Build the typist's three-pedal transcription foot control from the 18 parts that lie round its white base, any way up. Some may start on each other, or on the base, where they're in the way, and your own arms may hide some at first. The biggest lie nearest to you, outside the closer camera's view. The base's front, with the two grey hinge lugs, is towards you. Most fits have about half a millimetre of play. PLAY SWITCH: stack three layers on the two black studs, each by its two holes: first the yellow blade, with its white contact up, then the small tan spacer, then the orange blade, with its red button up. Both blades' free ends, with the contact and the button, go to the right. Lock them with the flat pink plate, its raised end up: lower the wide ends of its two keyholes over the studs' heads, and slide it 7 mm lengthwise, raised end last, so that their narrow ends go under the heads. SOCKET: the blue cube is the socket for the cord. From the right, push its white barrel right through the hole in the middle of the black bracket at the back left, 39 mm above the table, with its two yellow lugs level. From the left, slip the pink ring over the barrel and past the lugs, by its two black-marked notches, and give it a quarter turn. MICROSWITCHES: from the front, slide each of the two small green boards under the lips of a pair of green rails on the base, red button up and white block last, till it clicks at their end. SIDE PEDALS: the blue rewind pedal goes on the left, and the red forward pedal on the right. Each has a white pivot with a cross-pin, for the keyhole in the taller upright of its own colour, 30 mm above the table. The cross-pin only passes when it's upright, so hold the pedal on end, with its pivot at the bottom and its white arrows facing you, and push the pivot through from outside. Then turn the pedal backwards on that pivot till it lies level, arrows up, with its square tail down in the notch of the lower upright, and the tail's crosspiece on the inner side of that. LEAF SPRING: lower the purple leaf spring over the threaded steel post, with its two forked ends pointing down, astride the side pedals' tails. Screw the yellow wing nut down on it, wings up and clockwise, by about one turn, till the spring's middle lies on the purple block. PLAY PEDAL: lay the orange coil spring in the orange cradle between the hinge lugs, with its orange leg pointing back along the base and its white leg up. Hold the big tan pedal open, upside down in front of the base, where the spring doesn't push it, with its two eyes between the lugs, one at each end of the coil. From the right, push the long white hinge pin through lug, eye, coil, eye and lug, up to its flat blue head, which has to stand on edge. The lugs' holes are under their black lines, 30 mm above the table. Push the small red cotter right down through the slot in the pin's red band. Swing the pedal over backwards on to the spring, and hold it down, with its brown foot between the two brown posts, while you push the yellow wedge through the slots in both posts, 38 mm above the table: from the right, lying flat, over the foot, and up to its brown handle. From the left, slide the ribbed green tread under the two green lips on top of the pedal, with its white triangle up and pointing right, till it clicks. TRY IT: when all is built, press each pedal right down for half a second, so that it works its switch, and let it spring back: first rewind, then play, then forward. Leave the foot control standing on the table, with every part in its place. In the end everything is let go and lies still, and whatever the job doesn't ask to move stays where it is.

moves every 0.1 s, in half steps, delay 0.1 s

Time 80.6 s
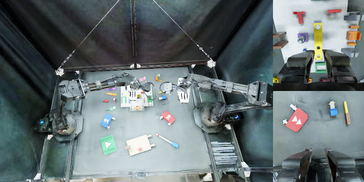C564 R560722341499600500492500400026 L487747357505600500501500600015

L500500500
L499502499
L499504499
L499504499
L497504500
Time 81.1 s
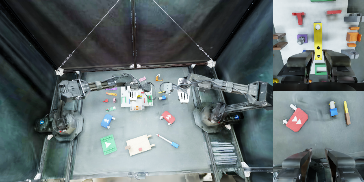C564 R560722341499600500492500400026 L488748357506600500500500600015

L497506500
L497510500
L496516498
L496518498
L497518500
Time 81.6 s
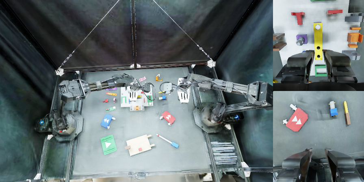C564 R560722341499600500492500400026 L488749357507600500500500600015

L497520500
L496520498
L497516500
L496512498
L496510498
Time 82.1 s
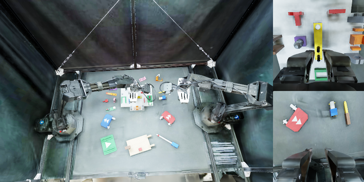C564 R560722341499600500492500400026 L488753357507600500500500600015

L496508498
L496510498
L496514498
L496514498
L497516500
L499518499
L499518499
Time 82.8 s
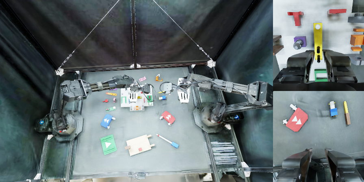C564 R560722341499600500492500400026 L488754357507600500500500600015

L500500500500500500500
L500500500
L499504499
L499504499
L499502499500500500514
L499502499500500500511
L500500500500500500506
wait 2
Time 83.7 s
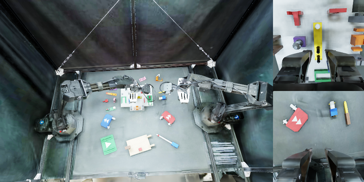C564 R560722341499600500492500400026 L487754357507600500500500600025

hold
L500476500
L499454499
L506436522500488500514
L513420550501476499514
L513436574501464499508
L506462588500458500500
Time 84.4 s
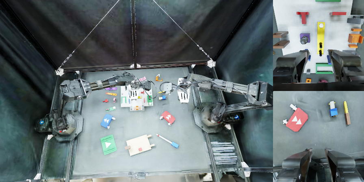C564 R560722341499600500492500400026 L488746360504600499493501600038

L499484592499456501500
L496492592500456503500
L494496589500456503500
L491498583500458503500
L492496560501472501500
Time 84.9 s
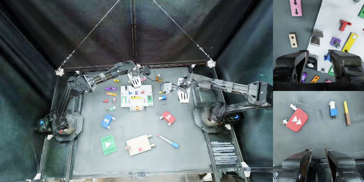C564 R560722341499600500492500400026 L487744378501600499461501592039

L491500551501478501500
L493502546501478499500
L492506545501478499500
L491500541501482499500
L491504529501488499500
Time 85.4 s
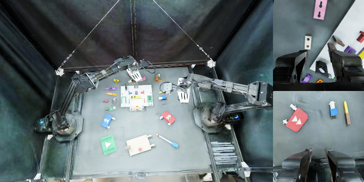C564 R560722341499600500492500400026 L486747387500600499447501585039

L495506521501492499500
L498506518503494497500
L498508515
L496504514
L494506511
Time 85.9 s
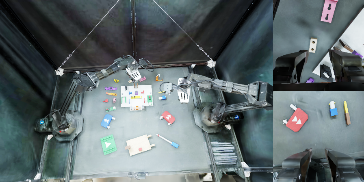C564 R560722341499600500492500400026 L485749390500600499444501583039

L494510511
L494510511
L494504511
L494500508
L495498507
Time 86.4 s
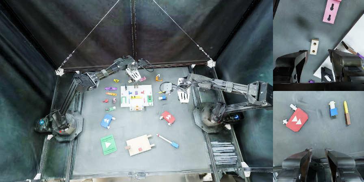C564 R560722341499600500492500400026 L484751390500600499444501583039

L497496508
L497496508
L497496508
L497494508
L497494508
L497494508
L497494508
L498496504
L500496503
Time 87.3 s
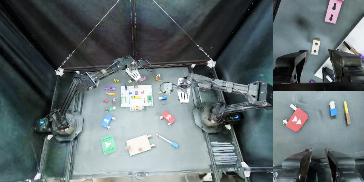C564 R560722341499600500492500400026 L484752391500600499443501582039

L500496500
L500496500
L501492501
L500494500
L501492501
L501494501
L501494501
L500494500
L500496500
L500494500
L500494500
L501492501
L501494501
L497494505
L494492511501498499500
L494492508
L495498507
L497504503
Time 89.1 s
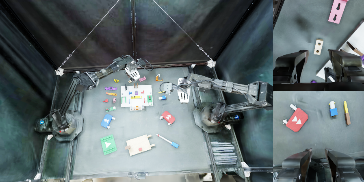C564 R560722341499600500492500400026 L483752392500600499442501581039

L499506501
hold
L499504501500500500500
L499506501
L500512500
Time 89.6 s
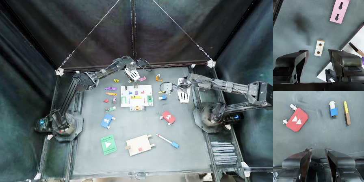C564 R560722341499600500492500400026 L482754393500600500442500581039

L499518499500502503500
L499520499
L499524499
L500520497
L499520496
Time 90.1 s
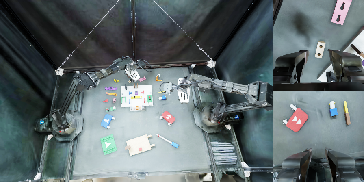C564 R560722341499600500492500400026 L482756393500600500442500581039

L499520496
L500518497
L499518496
L499518496
L499520496
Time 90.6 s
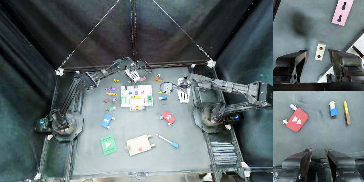C564 R560722341499600500492500400026 L482757393500600500442500581039

L499520496
L499520496
L500500500500500500500
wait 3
L500504500
L500504500
L499506499500500500461
L499506499500500500461
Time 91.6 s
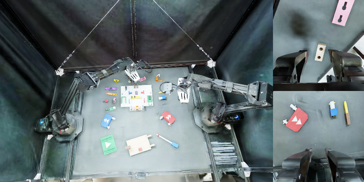C564 R560722341499600500492500400026 L482758393500600501442500581032

L500504497499500501475
L502506493499500501485
L503504492499502501485
L505504493500502500486
L503504495
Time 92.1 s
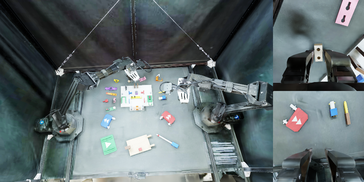C564 R560722341499600500492500400026 L482758394500600501441499581015

L503504495
L503500495
L503494495
L503486495
L503476495
L506464495
L510454499
L511450501
L511450501
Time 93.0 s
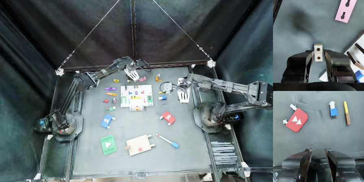C564 R560722341499600500492500400026 L481756393498600499441499581015

L511458498
L510464499
L511472501
L511474498
L511476498
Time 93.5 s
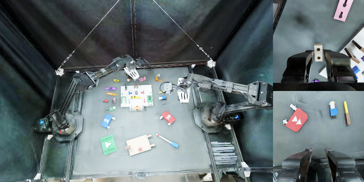C564 R560722341499600500492500400026 L481753393498600499441499581015

L511478498
L511478498
L510478499
L510478499
L510478499
L510478499
L510478499
L510482499
L509488498
L507492496
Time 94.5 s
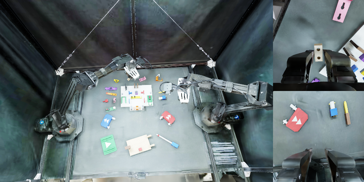C564 R560722341499600500492500400026 L481750394499600500441499581015

L504496496
L504498496
L504498496
L504498496
L504498496
L504498496
L504498496
L504498496
L504498496
L504498496
L504498496
L504498496
L513482488502506496490
L524464482505512493490
L531448459505526493490
L533444441505534493490
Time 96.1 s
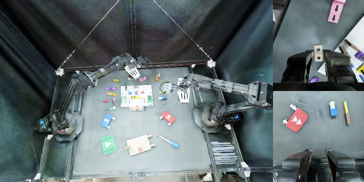C564 R560722341499600500492500400026 L484746392502600502445499583015

L527452425503538497490
L519464419501538499490
L508482442500526500490
L503486444500526503490
L499484436498530504490
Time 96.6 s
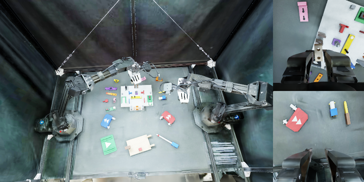C564 R560722341499600500492500400026 L489735378506600504468498595015

L499490450500524503490
L494498439497526505490
L487504434497528508490
L487504447497522505490
L490522456495516507490
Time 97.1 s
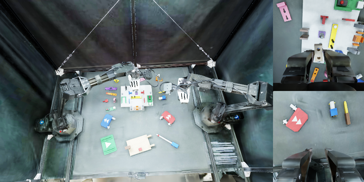C564 R560722341499600500492500400026 L489732366504600502487498599015

L486536469497512508490
L489542475497510508490
L490536480497506505490
L494534484498504504490
L495532488
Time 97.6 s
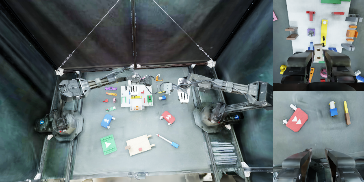C564 R560722341499600500492500400026 L487736360501600500494500600015

L498530491
L496530493
L496526493
L496528493
L493532493
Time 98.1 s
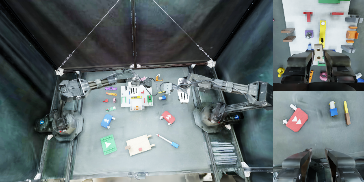C564 R560722341499600500492500400026 L488739359502600501495499600015

L495532494
L495528494497500505490
L493526495497500505490
L493526495497500505490
L493524495497500505490
L493526495498500507490
L493526495498500507490
L493526495497500505490
L493526495497500505490
L493524495497500505490
L493526495497500505490
L493526495497500505490
L493526495497500505490
L492526497498500507490
L492526497498500507490
L493526495497500505490
L493526495497500505490
L493526495497500505490
L493526495497500505490
L492526497497500505490
L492526497497500505490
L492526497498500507490
L492526497498500507490
L493524495497500505490
L493524495497500505490
L493524495497500505490
L492530494498500507490
L491536490497500508490
L491540487495500510490
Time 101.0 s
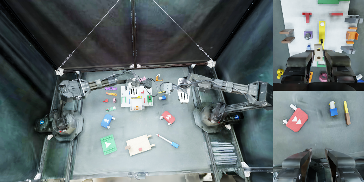C564 R560722341499600500492500400026 L488740359502600501496499600015

L491544487495500510490
L488546487495500510490
L489544488495500510490
L492542488497500508490
L492540488497500508490
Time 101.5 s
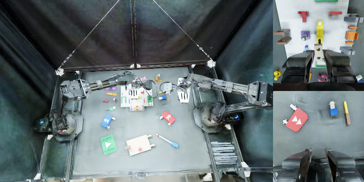C564 R560722341499600500492500400026 L488743358501600500496500600015

L492536491497500508490
L492534494497498508490
L493526495497498505490
L496518498
L497512500499500501490
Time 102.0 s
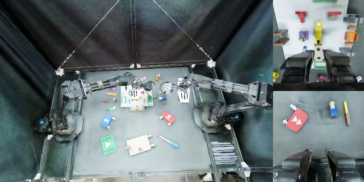C564 R560722341499600500492500400026 L488744357500600500496500600015

L496512501
L499510501
L497510503
L496510501
L496510501
L497510503
L497510503
L497510503
L497510503
L496512501
L497510503
L499510501
L497510500
L499510501
L499510501
L499510501
L499510501
L499510501
L499510501
L497510500
L496510501
L497506503
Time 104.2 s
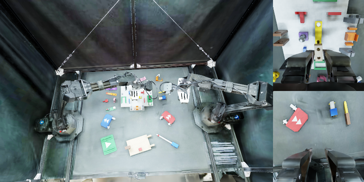C564 R560722341499600500492500400026 L488744357500600500496500600015

L497506500
L497504503
L497504500
L497506503
L499506501
L497504503
L497504500
L497504500
L496510501
L494516503
L490522501498498504490
L489522502
L490522501
L490522501
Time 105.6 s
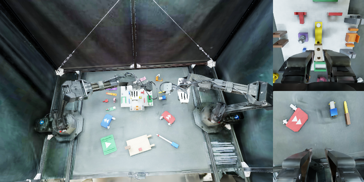C564 R560722341499600500492500400026 L488746357500600500496500600015

L490520501
L490520501
L490518501
L490518501
L490518501
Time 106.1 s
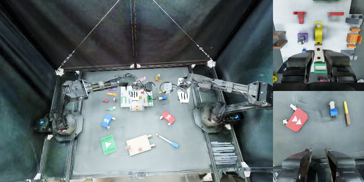C564 R560722341499600500492500400026 L488748357500600500496500600015

L492520500
L500500500500500500490
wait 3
L499500496
L496500493500504500490
L496502490
L493504490
L495504488
L492506488
L492512488
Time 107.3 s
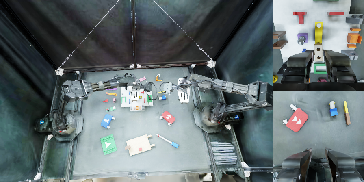C564 R560722341499600500492500400026 L488748357501600500496500600015

L492516488
L493520490498502504490
L491526490497500505490
L492530494497500505490
L492534497497500505490
L500500500500500500490
L500500500
L499506499
L499506499
L500502500
L500498500
L503492500501500499490
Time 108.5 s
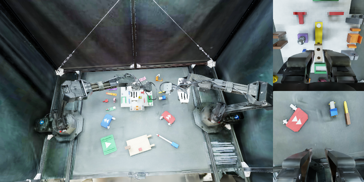C564 R560722341499600500492500400026 L488748357501600501497499600015

L504488502
L504488502
L503490500500502500490
L500492500
L496496498499504501490
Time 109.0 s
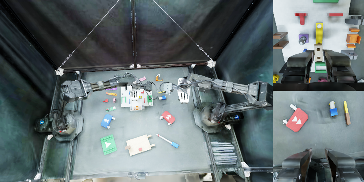C564 R560722341499600500492500400026 L488746357502600501497499600015

L496498498497506503490
L497502500
L494510500
L494514500498500504490
L492518500
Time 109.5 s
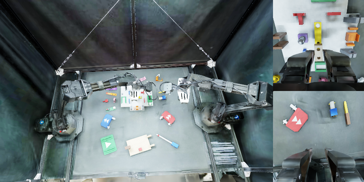C564 R560722341499600500492500400026 L488746357501600500499500600015

L492520500
L492518500
L492520500
L490518498
L492518497
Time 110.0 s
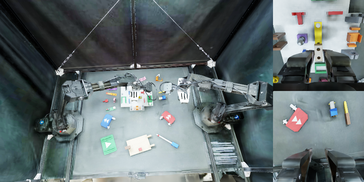C564 R560722341499600500492500400026 L488748357500600500499500600015

L493516498
L490520498
L490518498
L492522497
L492522500
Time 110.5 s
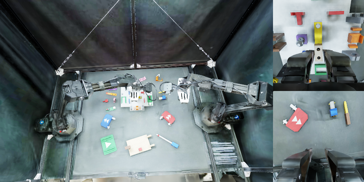C564 R560722341499600500492500400026 L488750357500600500499500600015

L490526498
L490526498
L490522498
L492518497
L490518498
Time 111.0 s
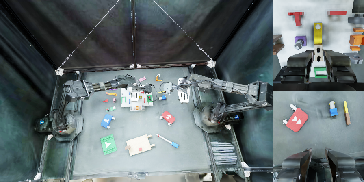C564 R560722341499600500492500400026 L488752357501600500499500600015

L490518498
L490520498
L492520497
L490522498
L500500500500500500490
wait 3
L497504500500500500514
L497504500500500500512
L497504500499500501508
L496502498
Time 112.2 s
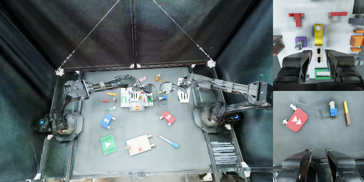C564 R560722341499600500492500400026 L488753357501600500499500600025

L496504498
L497504500
L497480500
L500456500
L474436489500496500514
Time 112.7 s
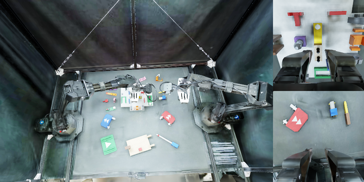C564 R560722341499600500492500400026 L488752357500600499499501600025

L447420480501490499514
L429438472501486499509
L421466469501484499500
L418486468500484500500
L420492470501486499500
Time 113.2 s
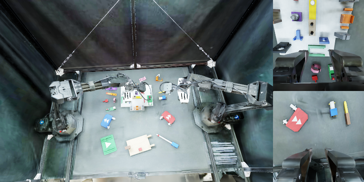C564 R560722341499600500492500400026 L476741352500600499491501600039

L420498470501486499500
L421502471500484500500
L429510472501486501500
L439516477501488501500
L450518480501492501500
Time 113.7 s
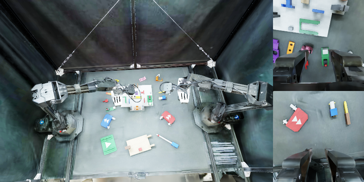C564 R560722341499600500492500400026 L460742345500600499481501598039

L460516482
L474512489
L485516489499498501500
L491520490
L492522488
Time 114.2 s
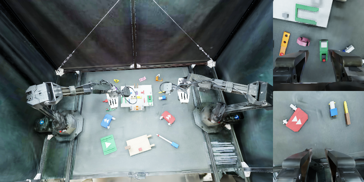C564 R560722341499600500492500400026 L455744343501600500479500598039

L492522488
L492520488
L492522488
L494524487
L495524488
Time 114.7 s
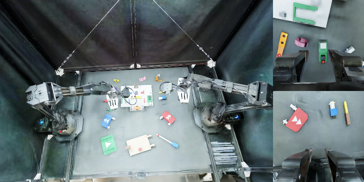C564 R560722341499600500492500400026 L454746342502600500478500598039

L493520490
L492516491
L492514491
L493514493
L492514491
L493512493
L493512493
L492512491
L492512491
L493512493
L492512491
L492512491
L492512491
L492512491
L492512491
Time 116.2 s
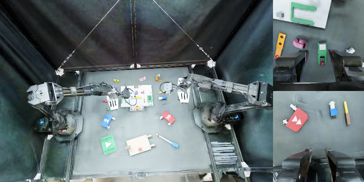C564 R560722341499600500492500400026 L454748342502600500478500598039

L495510494
L497506497
L496506498
L496504498
L496504498
L499504499
L499504499
L499504499
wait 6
L499506496
L500510494
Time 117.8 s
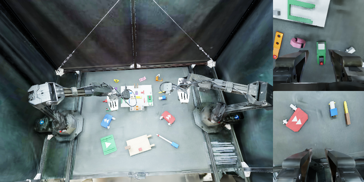C564 R560722341499600500492500400026 L454749341500600499478501598039

L502514493
L503514492
L500514494
L500516497
L499512499
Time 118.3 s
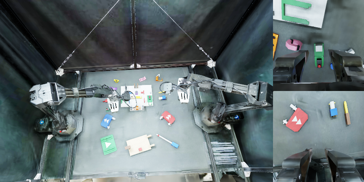C564 R560722341499600500492500400026 L454752339500600499478501598039

L500512500
L500514500
L500512500
L500510500
L500510500
